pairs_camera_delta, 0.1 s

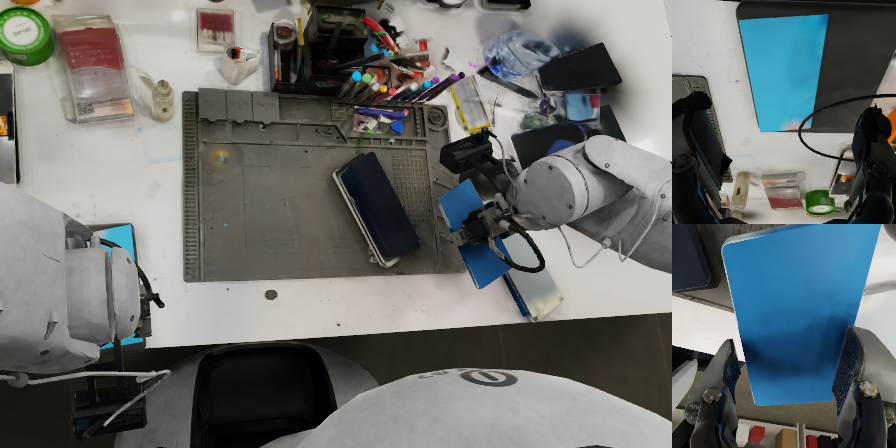R 209 10 879, -28 23 93, 86 -37 35, 68. L -277 109 675, -28 22 94, -95 9 -30, 89. Camera 856, 28 -22 -93

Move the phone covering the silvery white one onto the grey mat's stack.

R: position x=-34 y=-15 z=-8 rotation rx=+0.5 ry=-0.6 rz=-0.7 grip=-16 | L: position x=+0 y=+0 z=+0 grip=+1
